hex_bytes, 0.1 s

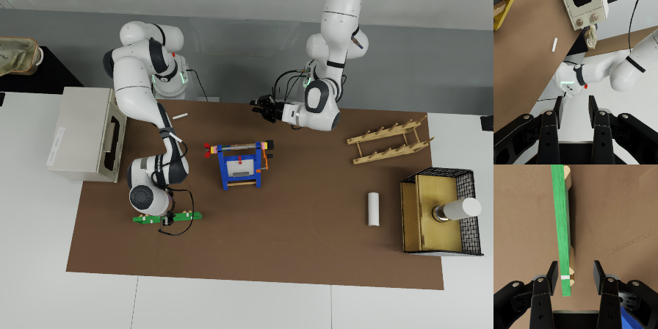R -291 1283 181, 3 100 2, -6 -2 100, 48. L 26 1226 589, -85 38 35, -25 -90 37, 36. Camera 1449, 0 96 27, 100 0 0

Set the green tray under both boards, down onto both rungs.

8027FC7F880280081073985E87485A8547D98CE995
